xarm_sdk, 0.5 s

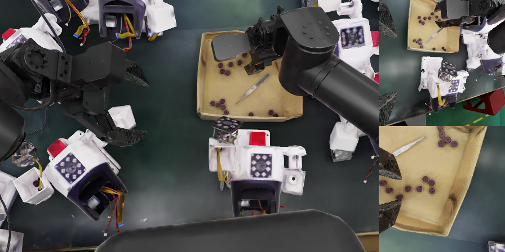R 488 -149 63, 15 13 -98, 97 17 17, 36. L 313 75 300, -9 -61 -78, -100 8 5, 84. Camera 159 13 979, 18 -1 -98, -6 -100 0
right.set_servo_cartesian([488.4, -149.4, 62.9, 170.3, -5.9, 100.8])
right.set_gripper_position(324)
left.set_servo_cartesian([312.9, 75.5, 300.0, 176.1, -38.2, -92.4])
left.set_gripper_position(755)

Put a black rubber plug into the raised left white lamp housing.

right.set_servo_cartesian([491.1, -146.6, 55.1, 170.0, -6.1, 100.9])
right.set_gripper_position(312)
left.set_servo_cartesian([313.1, 75.5, 300.1, 176.2, -38.3, -92.4])
left.set_gripper_position(753)
